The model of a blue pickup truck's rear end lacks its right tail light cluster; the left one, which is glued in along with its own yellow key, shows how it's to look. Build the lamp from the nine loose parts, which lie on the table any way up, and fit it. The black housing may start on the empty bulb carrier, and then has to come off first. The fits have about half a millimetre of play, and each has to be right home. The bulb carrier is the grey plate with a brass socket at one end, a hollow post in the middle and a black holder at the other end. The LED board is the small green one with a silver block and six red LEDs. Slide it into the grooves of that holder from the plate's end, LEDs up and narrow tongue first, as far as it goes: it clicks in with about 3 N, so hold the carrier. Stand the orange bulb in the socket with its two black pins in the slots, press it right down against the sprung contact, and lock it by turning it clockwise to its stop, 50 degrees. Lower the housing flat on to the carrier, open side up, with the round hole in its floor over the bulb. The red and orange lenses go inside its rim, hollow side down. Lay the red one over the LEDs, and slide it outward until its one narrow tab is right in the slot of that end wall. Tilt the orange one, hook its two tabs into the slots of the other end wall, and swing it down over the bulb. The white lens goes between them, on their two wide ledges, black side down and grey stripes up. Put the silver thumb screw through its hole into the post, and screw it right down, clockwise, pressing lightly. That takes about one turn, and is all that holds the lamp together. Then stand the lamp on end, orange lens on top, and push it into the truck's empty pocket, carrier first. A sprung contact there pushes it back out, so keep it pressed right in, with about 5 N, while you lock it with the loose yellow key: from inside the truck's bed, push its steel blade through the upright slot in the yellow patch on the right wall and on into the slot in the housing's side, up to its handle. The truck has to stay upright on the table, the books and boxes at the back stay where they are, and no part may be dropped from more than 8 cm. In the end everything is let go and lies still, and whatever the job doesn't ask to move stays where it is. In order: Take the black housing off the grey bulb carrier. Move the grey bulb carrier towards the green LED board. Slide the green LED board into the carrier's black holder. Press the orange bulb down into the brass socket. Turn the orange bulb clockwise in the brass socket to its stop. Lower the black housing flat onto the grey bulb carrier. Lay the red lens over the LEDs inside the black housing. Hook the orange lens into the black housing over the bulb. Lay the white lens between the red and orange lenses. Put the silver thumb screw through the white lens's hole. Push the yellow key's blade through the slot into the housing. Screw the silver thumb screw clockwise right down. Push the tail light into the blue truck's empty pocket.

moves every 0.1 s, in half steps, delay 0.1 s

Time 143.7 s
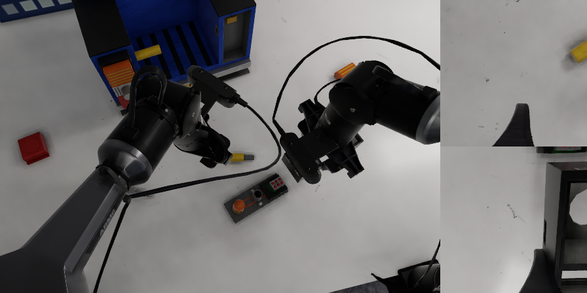C567 R546652311501600500450501587052 L494645316510598519583502444066

R414508483 L420482546511470496500
R415508477 L417488541509470498500
R418508473498500500490 L416490539509468498500
R419508470 L416492537508468500500
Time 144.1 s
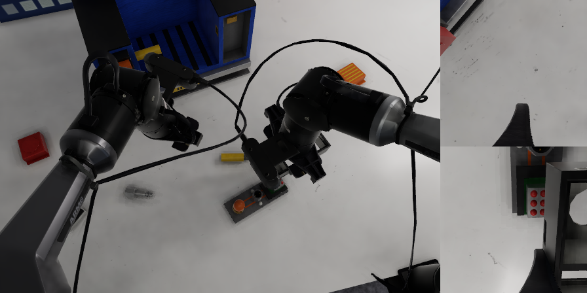C567 R532654309501600499450501587052 L481644321508597522591502459066

R427508469 L415494532508468500500
R431508468 L413494530508468500500
R438508468498500500490 L412496527508468500500
R459504474 L410498525508468500500
